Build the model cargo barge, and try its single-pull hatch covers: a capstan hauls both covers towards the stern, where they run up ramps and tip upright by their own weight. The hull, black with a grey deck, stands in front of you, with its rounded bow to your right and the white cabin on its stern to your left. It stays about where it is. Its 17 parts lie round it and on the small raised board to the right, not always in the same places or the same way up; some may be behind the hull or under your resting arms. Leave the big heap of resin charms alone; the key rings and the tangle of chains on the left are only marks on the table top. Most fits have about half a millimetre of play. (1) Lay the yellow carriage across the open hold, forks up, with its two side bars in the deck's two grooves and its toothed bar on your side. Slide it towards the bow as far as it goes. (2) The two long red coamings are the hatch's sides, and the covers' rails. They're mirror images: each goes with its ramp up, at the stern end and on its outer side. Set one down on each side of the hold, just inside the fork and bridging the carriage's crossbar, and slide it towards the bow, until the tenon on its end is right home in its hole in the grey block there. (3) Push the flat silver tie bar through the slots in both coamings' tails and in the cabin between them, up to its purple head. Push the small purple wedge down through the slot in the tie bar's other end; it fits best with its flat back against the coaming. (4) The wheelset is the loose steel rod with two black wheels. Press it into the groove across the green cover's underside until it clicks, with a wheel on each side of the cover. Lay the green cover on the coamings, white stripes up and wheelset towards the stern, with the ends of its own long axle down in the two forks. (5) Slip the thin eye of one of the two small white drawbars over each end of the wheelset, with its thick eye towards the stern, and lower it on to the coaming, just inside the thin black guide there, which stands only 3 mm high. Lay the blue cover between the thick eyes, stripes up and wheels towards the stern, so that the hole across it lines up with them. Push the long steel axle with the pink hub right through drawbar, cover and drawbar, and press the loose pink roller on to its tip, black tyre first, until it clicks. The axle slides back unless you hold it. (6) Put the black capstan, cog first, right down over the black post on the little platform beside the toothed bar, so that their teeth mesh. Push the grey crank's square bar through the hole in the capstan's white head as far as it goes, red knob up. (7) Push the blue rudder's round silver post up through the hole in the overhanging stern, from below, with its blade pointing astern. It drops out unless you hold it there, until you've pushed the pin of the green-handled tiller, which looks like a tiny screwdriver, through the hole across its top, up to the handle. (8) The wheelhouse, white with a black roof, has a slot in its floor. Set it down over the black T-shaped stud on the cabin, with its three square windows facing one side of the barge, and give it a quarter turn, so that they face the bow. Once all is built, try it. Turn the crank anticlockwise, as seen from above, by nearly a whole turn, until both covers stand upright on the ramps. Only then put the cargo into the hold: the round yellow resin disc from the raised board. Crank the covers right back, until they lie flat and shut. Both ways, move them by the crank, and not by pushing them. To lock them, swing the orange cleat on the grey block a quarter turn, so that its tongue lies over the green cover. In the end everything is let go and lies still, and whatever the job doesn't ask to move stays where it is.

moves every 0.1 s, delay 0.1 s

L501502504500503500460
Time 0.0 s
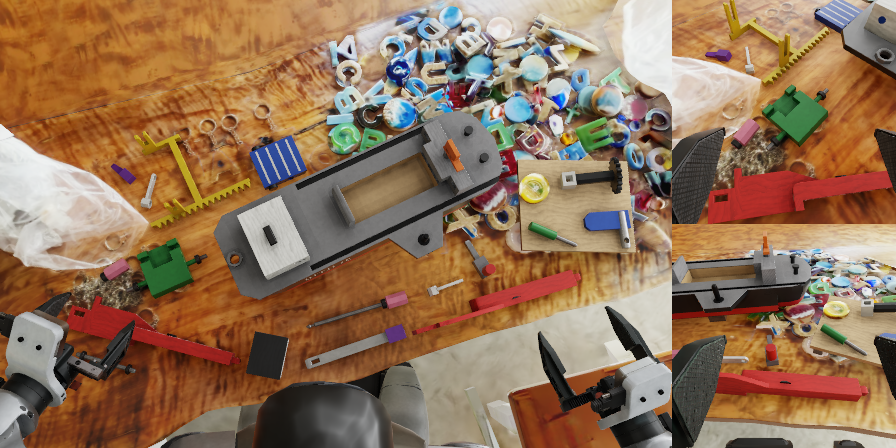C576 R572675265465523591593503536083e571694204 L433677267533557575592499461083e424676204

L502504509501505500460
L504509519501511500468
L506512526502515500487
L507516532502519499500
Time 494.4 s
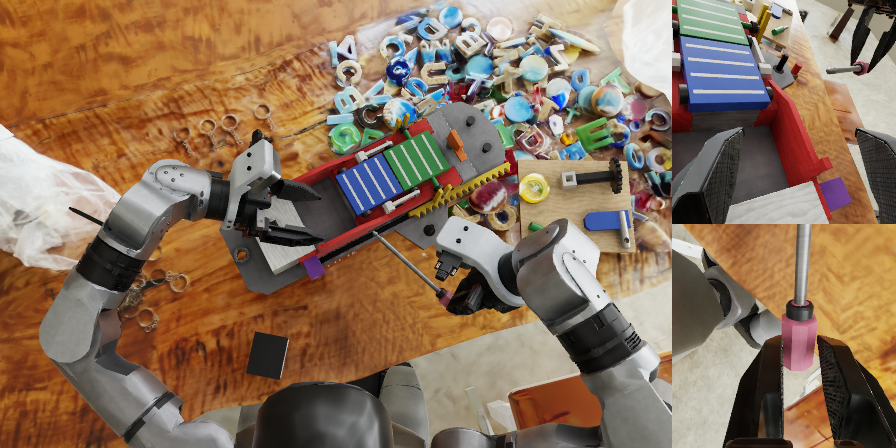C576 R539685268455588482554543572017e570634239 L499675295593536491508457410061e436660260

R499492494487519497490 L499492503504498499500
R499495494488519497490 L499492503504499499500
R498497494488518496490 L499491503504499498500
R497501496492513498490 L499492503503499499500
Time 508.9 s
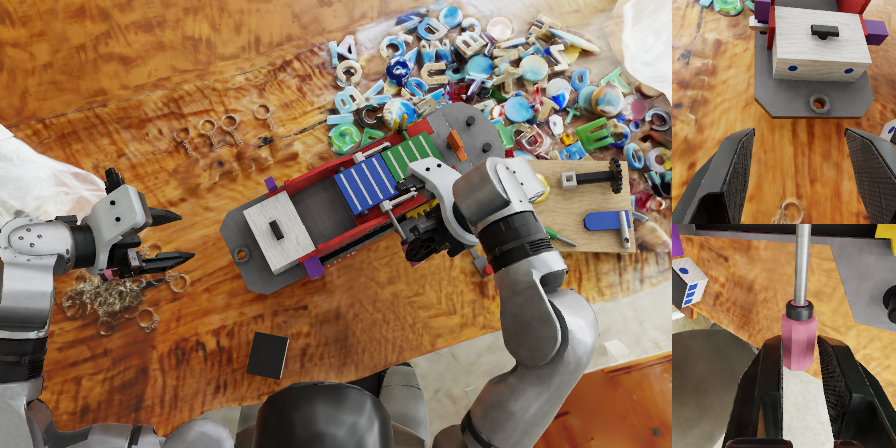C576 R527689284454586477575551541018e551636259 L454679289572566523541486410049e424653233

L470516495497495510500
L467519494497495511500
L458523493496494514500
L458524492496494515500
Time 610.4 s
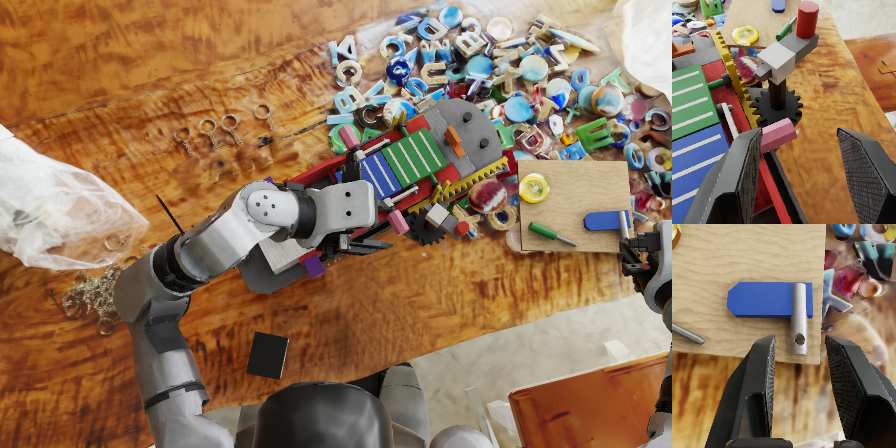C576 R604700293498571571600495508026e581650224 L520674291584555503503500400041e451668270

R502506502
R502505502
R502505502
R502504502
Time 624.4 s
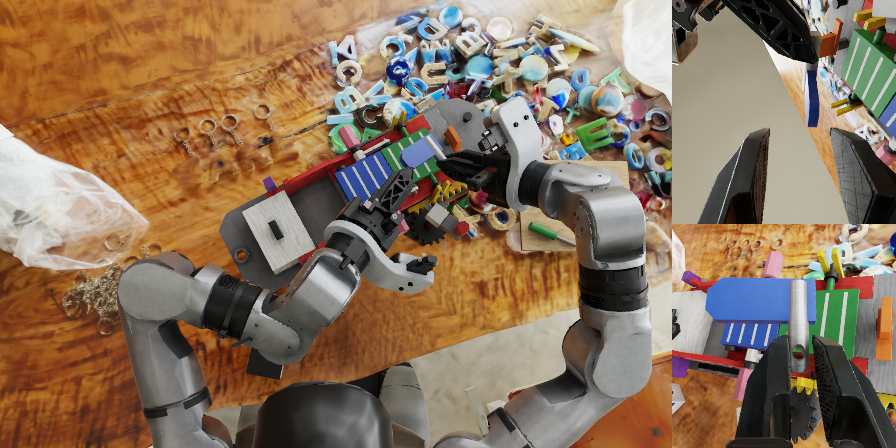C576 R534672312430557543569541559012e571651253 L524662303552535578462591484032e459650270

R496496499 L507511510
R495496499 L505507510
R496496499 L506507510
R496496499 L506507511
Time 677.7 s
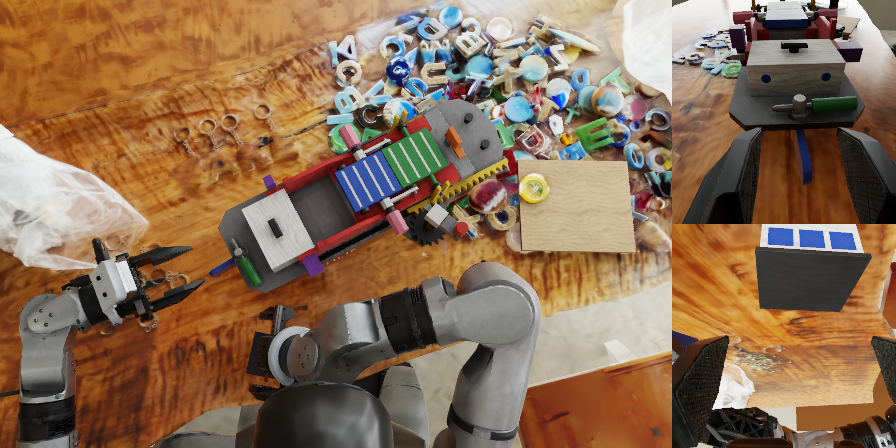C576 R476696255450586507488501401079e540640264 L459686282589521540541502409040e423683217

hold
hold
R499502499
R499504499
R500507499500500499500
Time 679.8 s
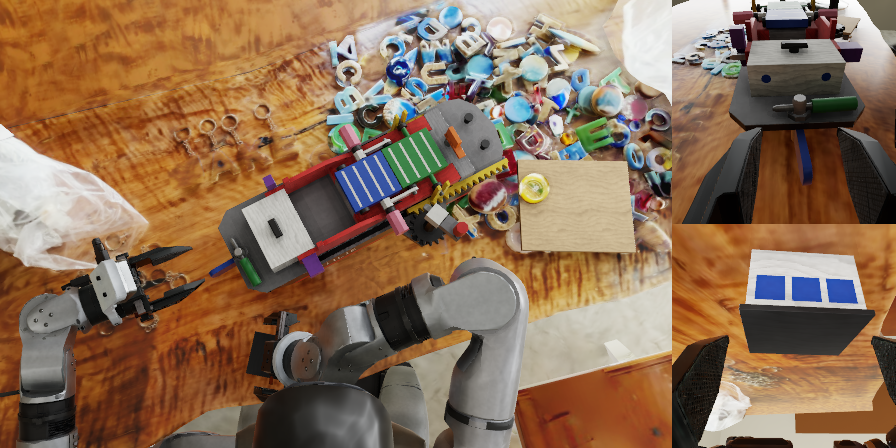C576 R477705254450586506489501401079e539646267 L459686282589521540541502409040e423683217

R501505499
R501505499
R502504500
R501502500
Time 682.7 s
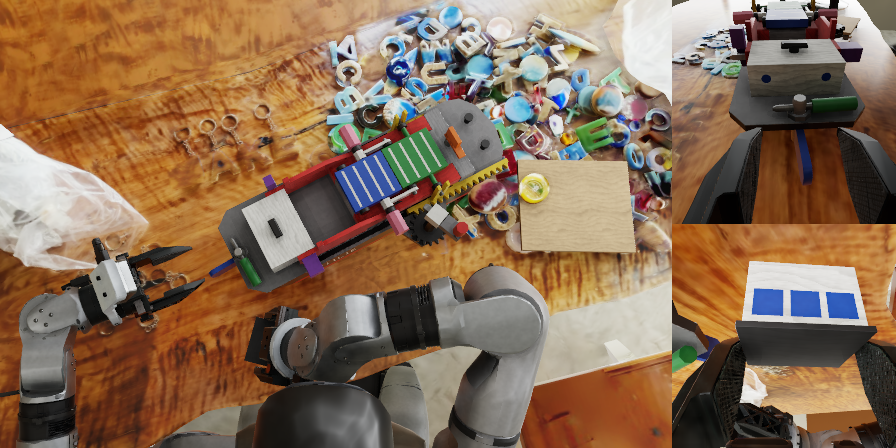C576 R479693258455589508482500402057e541636262 L459686282589521540541502409040e423683217

R501486505498503499490
R502486507498504498490
R502484508497505497490
R504484509497505497490
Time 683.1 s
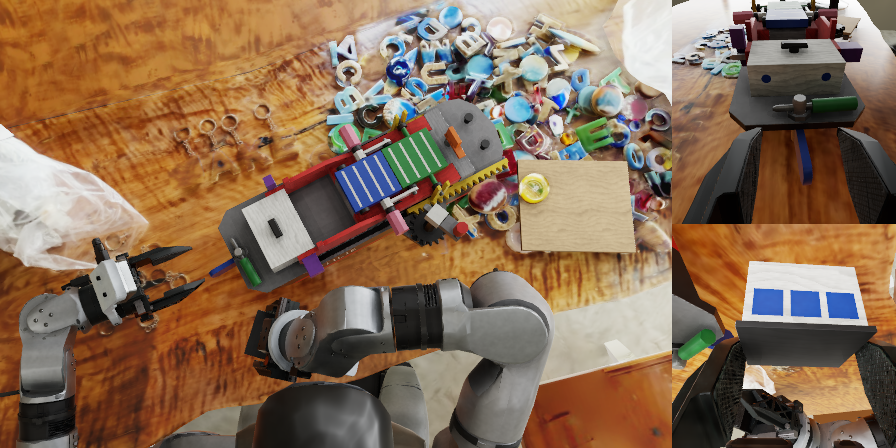C576 R480688260458590508479498402057e541634260 L459686282589521540541502409040e423683217

R504485509497506497490e499496497
R504485510497506497490
R503484509497505497490
R502488506498503499490
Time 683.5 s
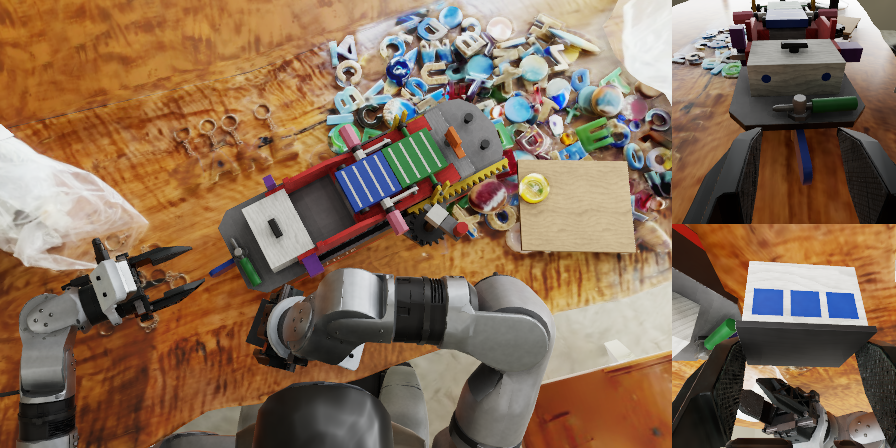C576 R481683263462592507472496404057e541632259 L459686282589521540541502409040e423683217

R502489506499504499490
R503489508499506498490
R503486511499507497490
R503486511498507497490
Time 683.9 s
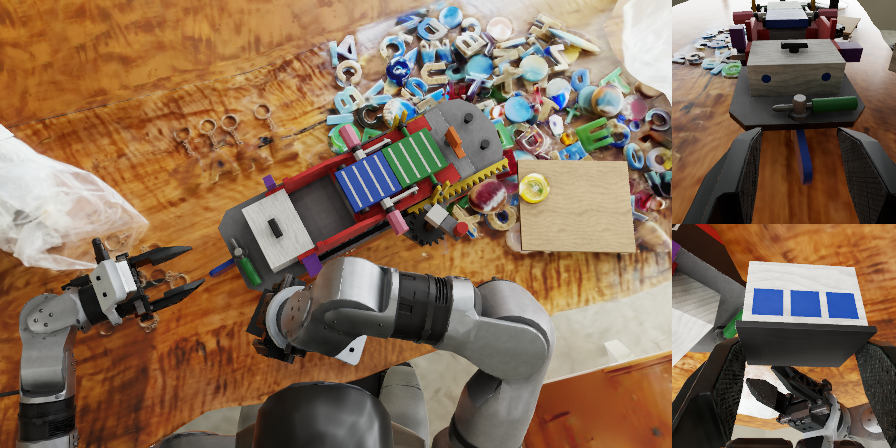C576 R482680266464593509467496406057e539630257 L459686282589521540541502409040e423683217

R504486512498507497490
R504486512498508497490
R503490509498506498490
R503491509499507499490
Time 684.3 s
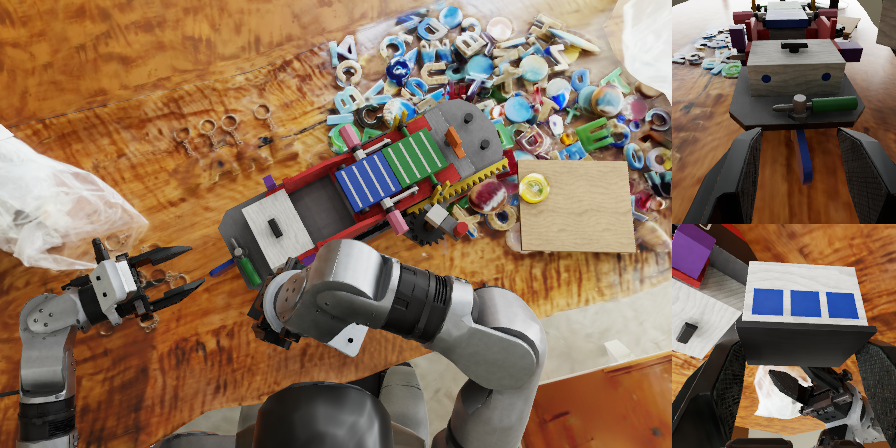C576 R483676270469594510460497408057e537628256 L459686282589521540541502409040e423683217

R503491511500508499490
R503489514501509499490
R503489515501509499490
R503488516501510499490
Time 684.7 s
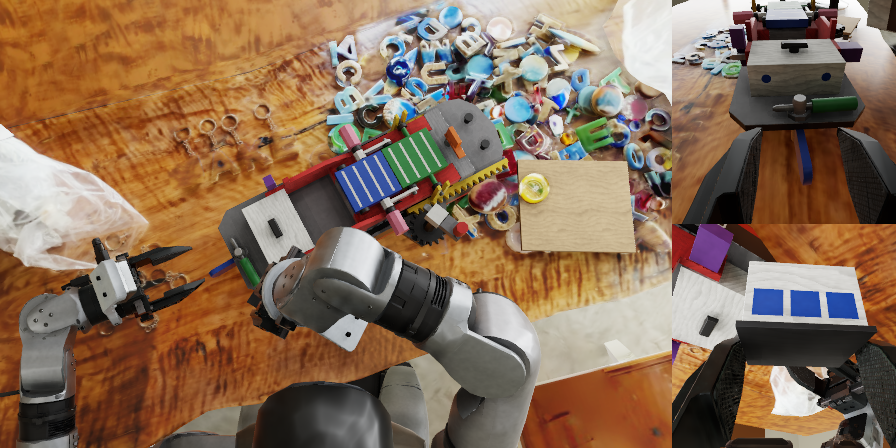C576 R484673273471595513453497412057e534627254 L459686282589521540541502409040e423683217

R502491510500507499490
R502493512501508500490
R503494514502510501490
R502492517504512501490
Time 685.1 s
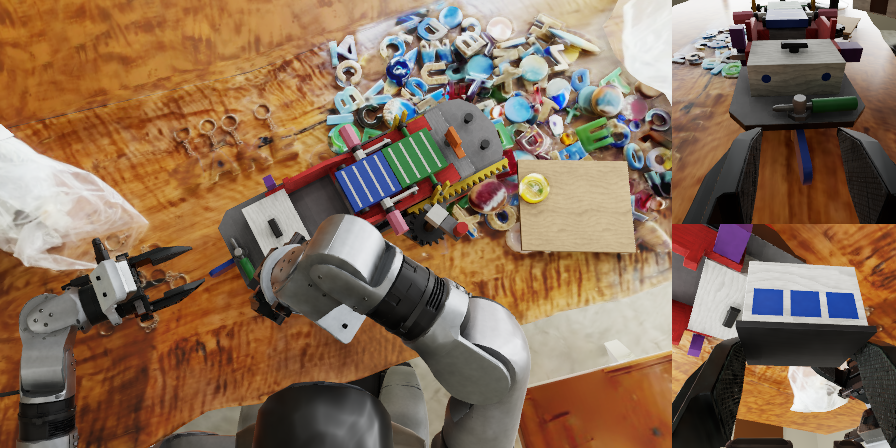C576 R485671277473595516445499416057e532626253 L459686282589521540541502409040e423683217

R501492518504512502490
R501494519504513502490
R501496520505514503490
R500497521506514504490
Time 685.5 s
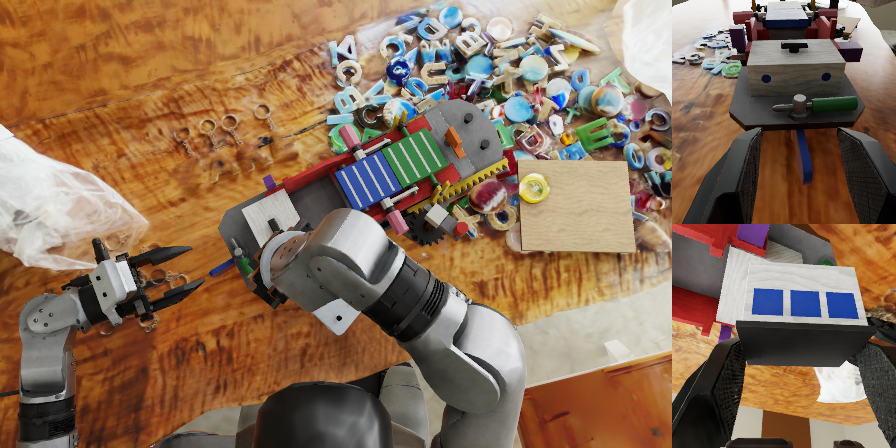C576 R485669283474594524434501425057e531625252 L459686282589521540541502409040e423683217

R500498516505511504490
R500500515504510504490
R499501514504510504490
R499502515505510504490
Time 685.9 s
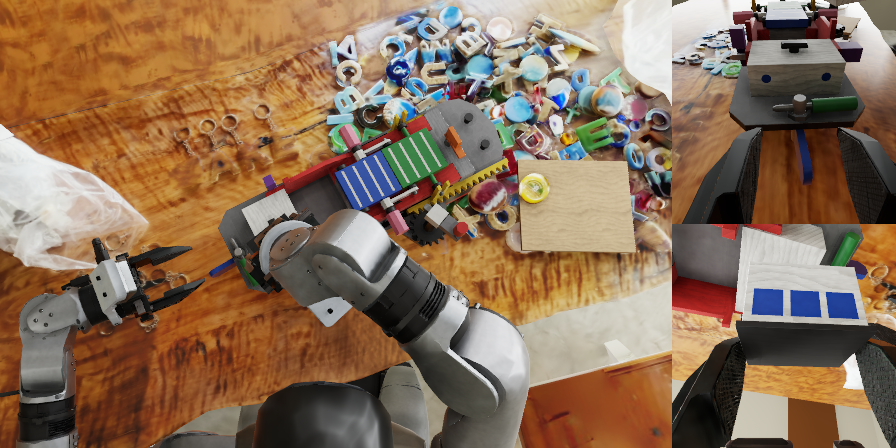C576 R485670287474591531426502433057e531624251 L459686282589521540541502409040e423683217

R499501514505510504490
R500500512504508503490
R499501510503507503490
R500502509502505502490
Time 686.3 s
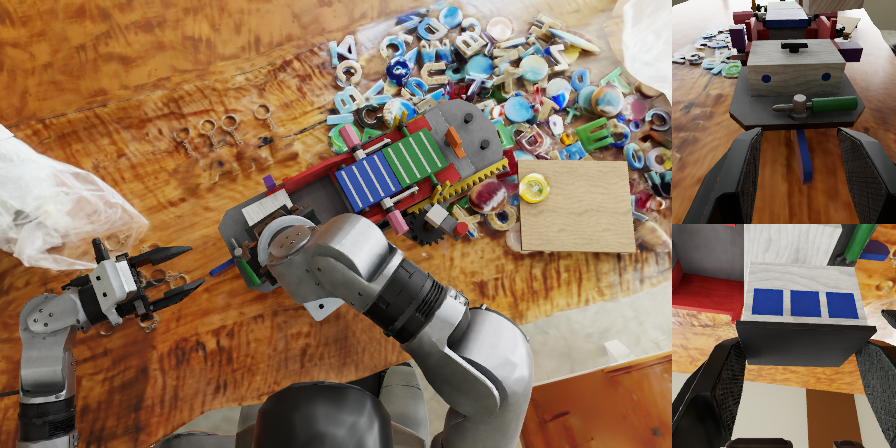C576 R484671291474589537421502439057e532624251 L459686282589521540541502409040e423683217

R499503509502505502490
R500503509502505502490
R500503508502504501490
R500503507502504501490
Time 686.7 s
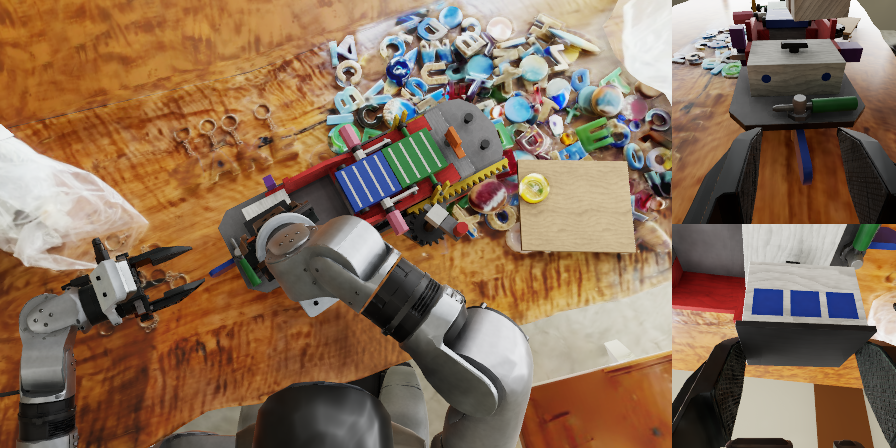C576 R483672292473588539419501442057e532624251 L459686282589521540541502409040e423683217

R501503507502504501490
R501503507501504501490
R501503507501503501490
R501501507501503501490
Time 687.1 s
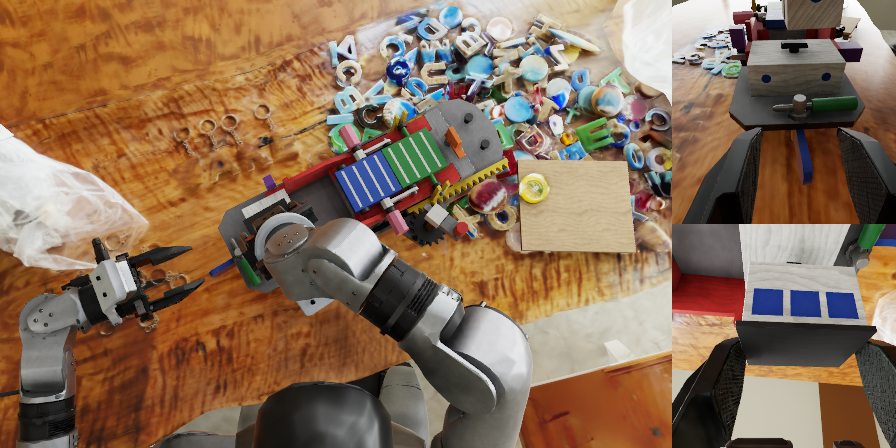C576 R483674293474587541417501444057e532625252 L459686282589521540541502409040e423683217

R500500506502502501490
R501501506
R501503506
R501503506501502501490
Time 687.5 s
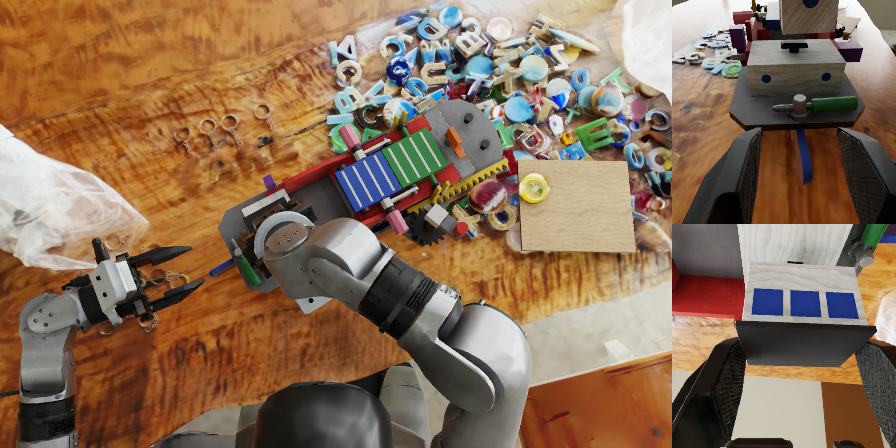C576 R483675294474587542417501445057e532625252 L459686282589521540541502409040e423683217

R500503506
R500502506
R501501506
R501500505
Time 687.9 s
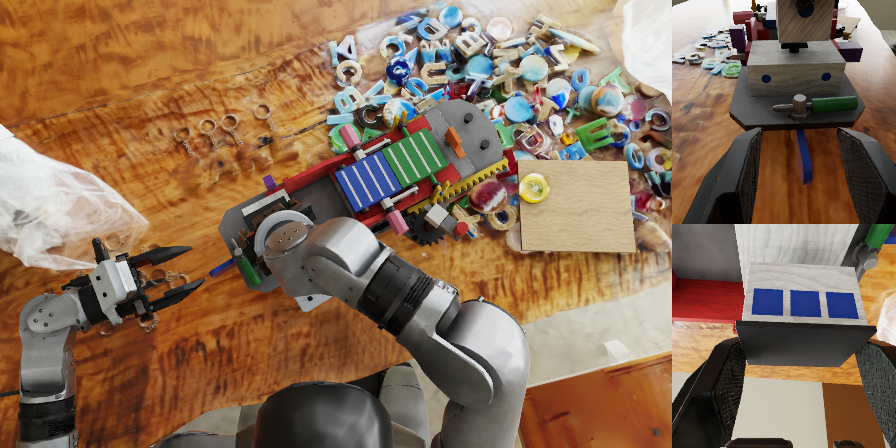C576 R482676295473587541416500445057e532626253 L459686282589521540541502409040e423683217

R501499505
R502499504
R502499504
R502499504
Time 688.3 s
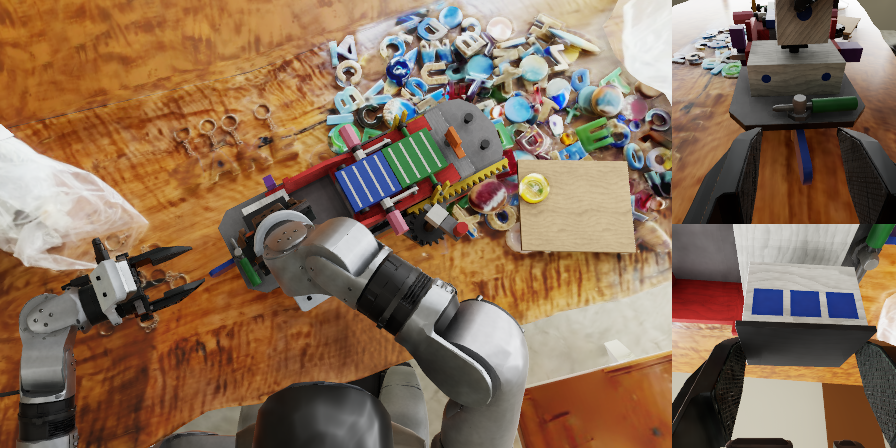C576 R482677295473587541416500445057e532626253 L459686282589521540541502409040e423683217

R502498505
R502498505
R502498505
R502497505
R502497504
R502497504
R502498504
R502498504
R502498504
R502498504
R501499505
R500501505501501501490
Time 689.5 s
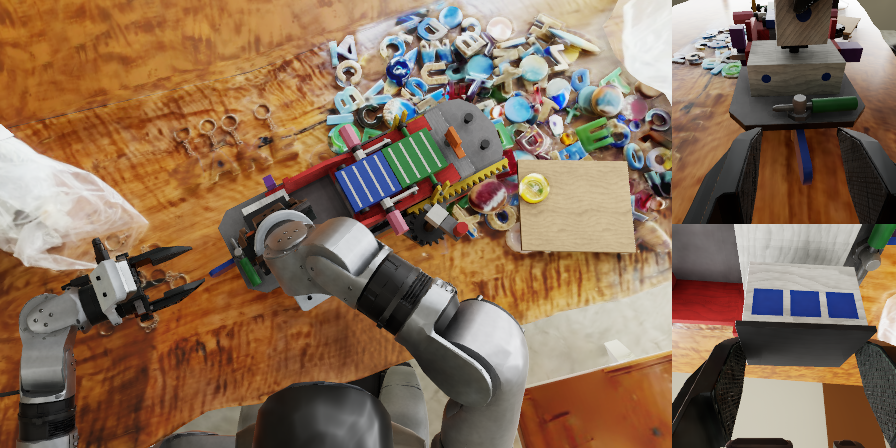C576 R482677295474587542416501446057e532626253 L459686282589521540541502409040e423683217

R499501504
R499502502
R500502501
hold
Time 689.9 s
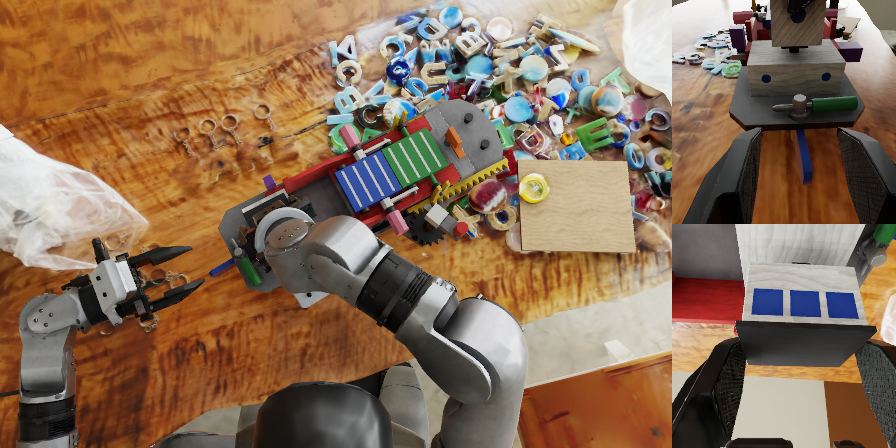C576 R482677296473586542416500446057e532626253 L459686282589521540541502409040e423683217

hold
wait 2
R500501501
R500502501
R500503500
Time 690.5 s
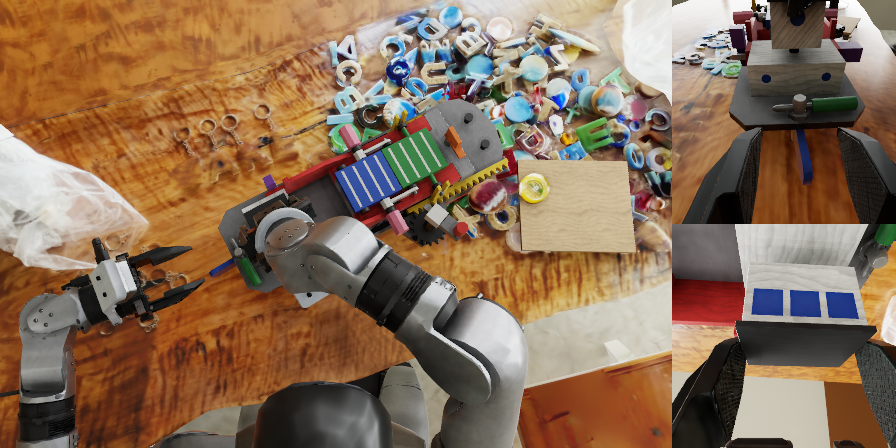C576 R482678296473586543416500446057e532626254 L459686282589521540541502409040e423683217

R500504499
R500504499
R500504500
R500502500
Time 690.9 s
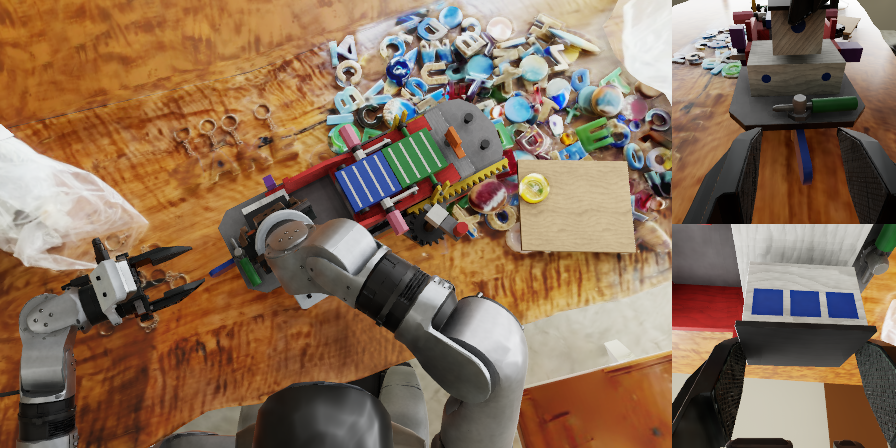C576 R482679296473586542416500446057e532626254 L459686282589521540541502409041e423683217

hold
hold
hold
R501501501
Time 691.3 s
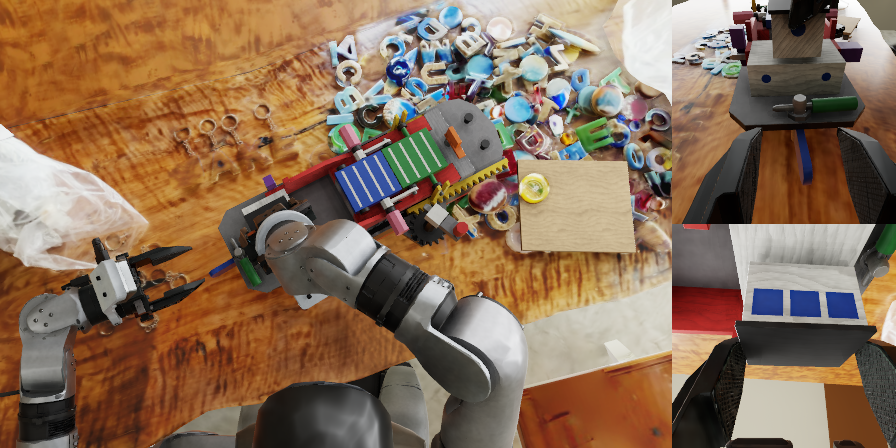C576 R482680296473586542416500446057e532627254 L459686282589521540541502409041e423683217

R501503500
R500504500
R500504500
R500503501
hold
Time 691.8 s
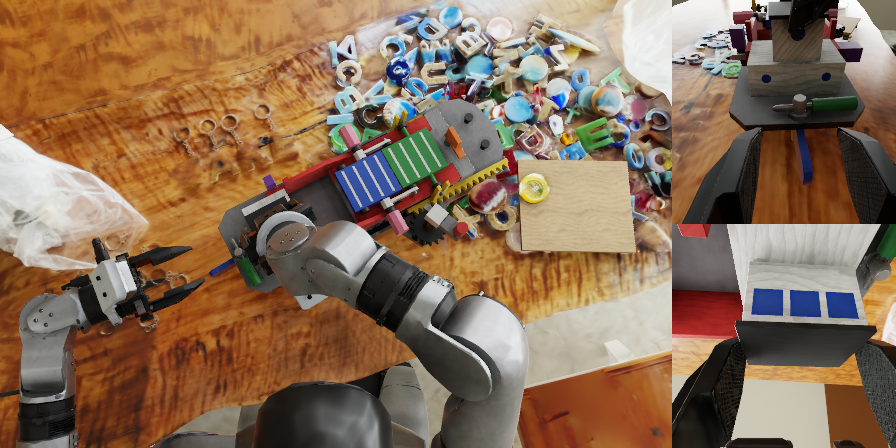C576 R482681296473586543416500446057e532627254 L459686282589521540541502409041e423683217

hold
hold
R500501499500495500490
R499501499500490500490
R499501498500486500490
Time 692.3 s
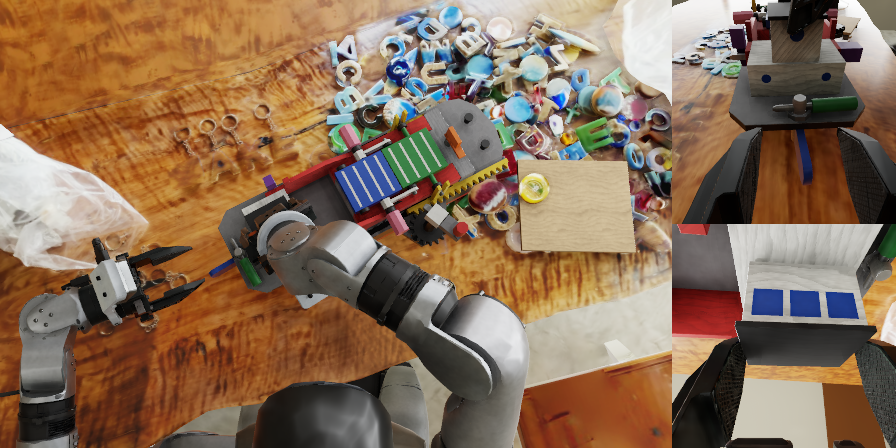C576 R482681296470586541418499442057e532627255 L459686282589521540541502409041e423683217

R499501498500485499490
R500501498500485499490
R500501498500485499490
R500501498500485499490
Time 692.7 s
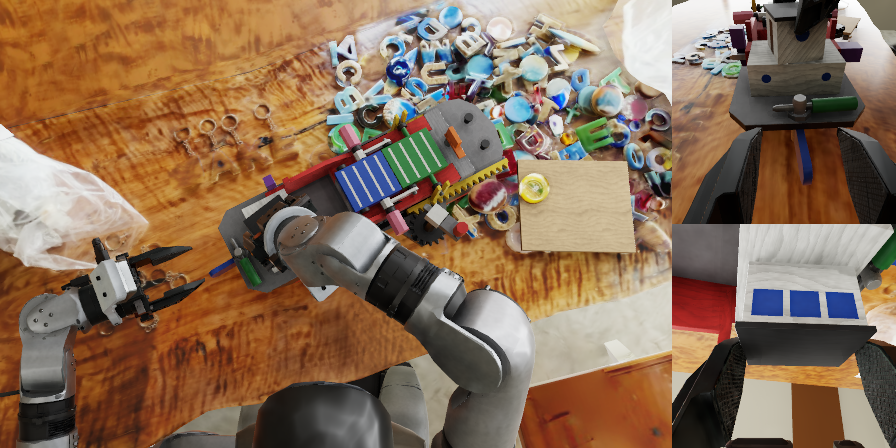C576 R481681296463586536430499429057e534628256 L459686282589521540541502409041e423683217

R499501498500485499490
R500501499500485499490
R500501498500485499490
R500501498501485499490
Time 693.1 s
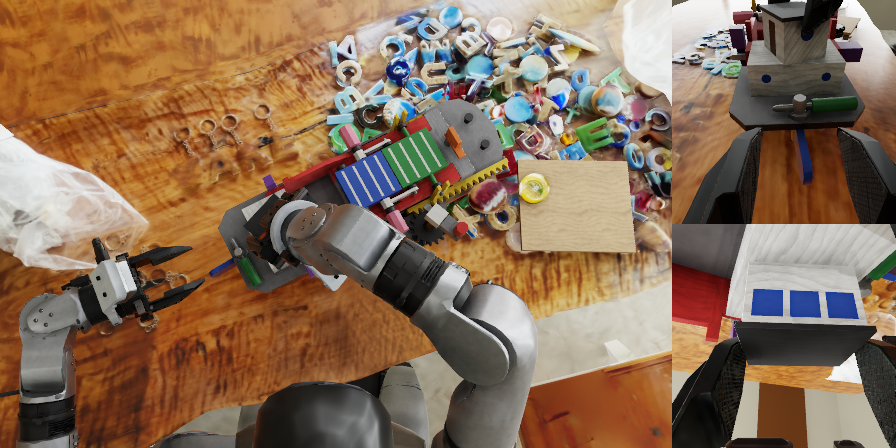C576 R481681295457586529443499418057e535630257 L459686282589521540541502409041e423683217

R500501498501485498490
R500501499500490498490
R500501499500496499490
hold
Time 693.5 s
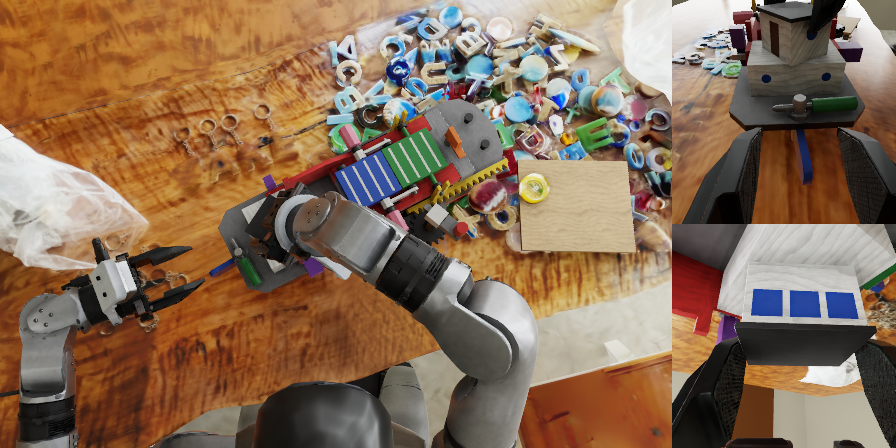C576 R481681295455586523454500411057e536630258 L459686282589521540541502409041e423683217

hold
hold
hold
R500501499500494500490
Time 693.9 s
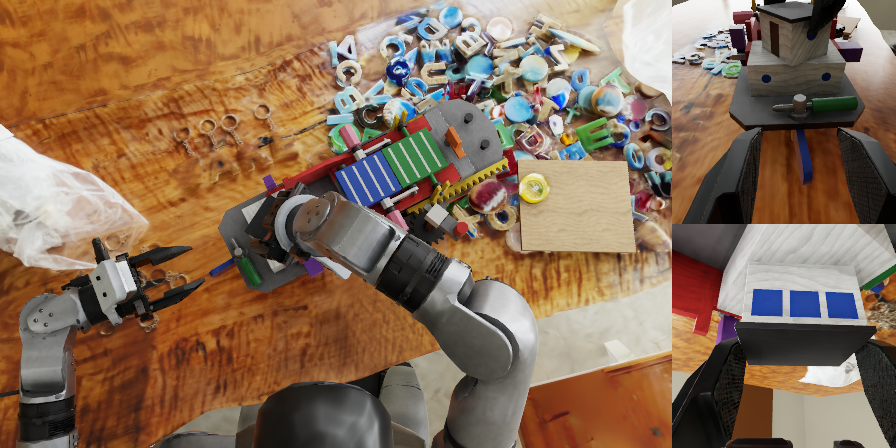C576 R481681295455586524454500411057e536631258 L459686282589521540541502409041e423683217

R501500498500488501490
R501500498501484500490
R500501498501484500490
R500501499501484499490
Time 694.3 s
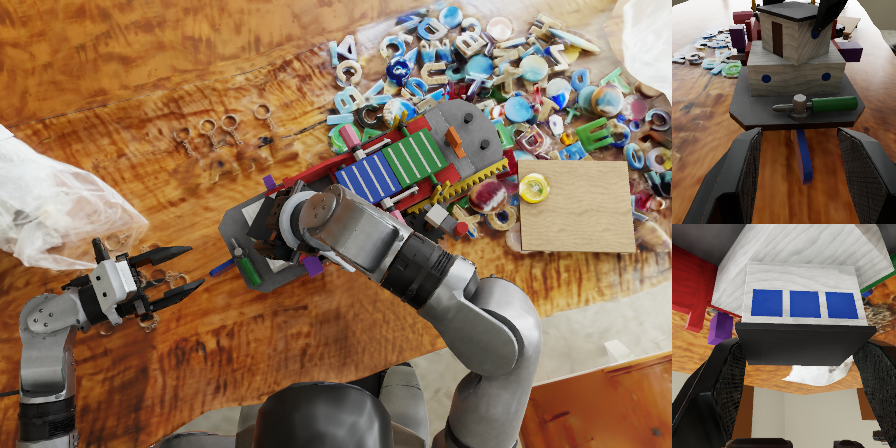C576 R481681294450585517467499406057e537632259 L459686282589521540541502409041e423683217

R499500499500484499490
R500500500501484499490
R500500499501484499490
R500501499501483500490
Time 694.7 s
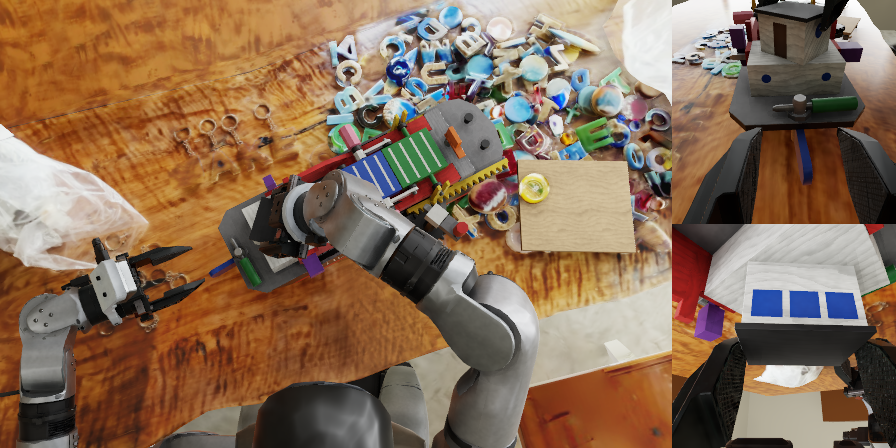C576 R481681293448585508485500401057e537633260 L459686282589521540541502409041e423683217

R500500499501484499490
R500500499501484499490
R500500499501484499490
R501500499501484499490
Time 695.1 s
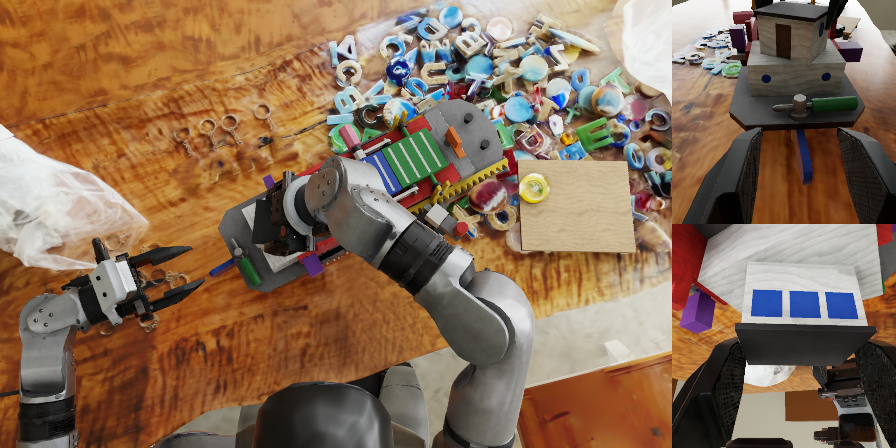C576 R480681293447585498504500400057e536635261 L459686282589521540541502409041e423683217

R501500499501484499490
R500500499501484500490
R501500499501484499490
R502500499501484499490
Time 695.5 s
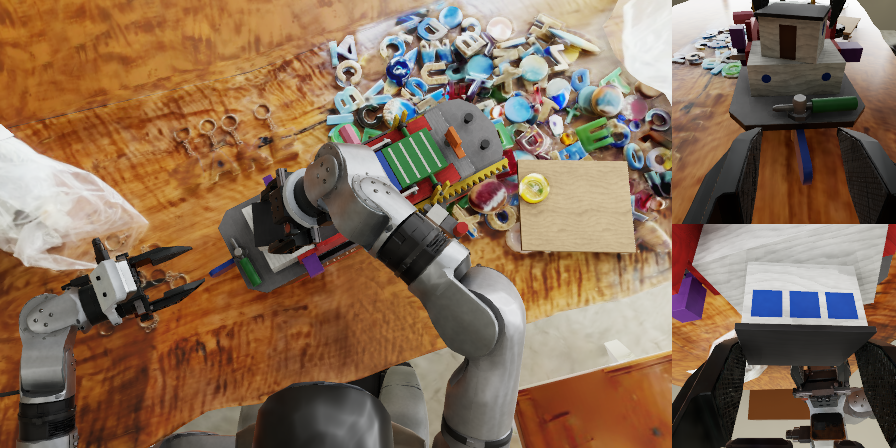C576 R480681292448585488522500403057e534637263 L459686282589521540541502409041e423683217

R502500500501484499490
R502500500501484499490
R502500500501484499490e486506502
R503500499501484499490e485506501
